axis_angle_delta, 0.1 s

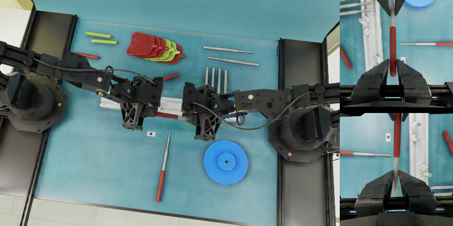R -27 -74 157, -1 52 -85, 100 1 0, 8. L -23 35 165, -3 -55 -84, -100 5 0, 10. Camera -239 -27 897, 29 2 -96, 11 -99 1

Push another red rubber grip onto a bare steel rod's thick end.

right position: -0.1 0.5 0.8; rotation: 1.00 0.04 0.03 1.1; gripper: 0.0
left position: -0.1 -0.5 0.2; rotation: -0.92 -0.10 0.38 0.3; gripper: 0.0
